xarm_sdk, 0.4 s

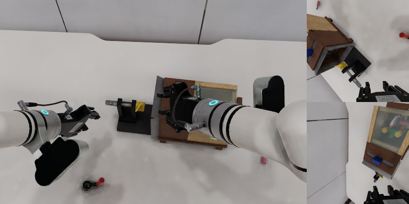R 380 40 212, 49 50 -72, -78 -12 -61, 28. L 382 208 108, 44 -33 -83, -49 69 -53, 35. Camera 94 51 776, 46 2 -89, 4 -100 0
right.set_servo_cartesian([380.3, 40.2, 212.1, -139.4, 19.4, -65.3])
right.set_gripper_position(384)
left.set_servo_cartesian([382.4, 207.6, 108.3, -147.4, 8.3, -139.4])
left.set_gripper_position(481)

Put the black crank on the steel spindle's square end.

right.set_servo_cartesian([371.7, -3.7, 230.5, -135.4, 11.0, -48.9])
right.set_gripper_position(382)
left.set_servo_cartesian([358.8, 221.8, 103.3, -152.0, 17.9, -154.1])
left.set_gripper_position(495)
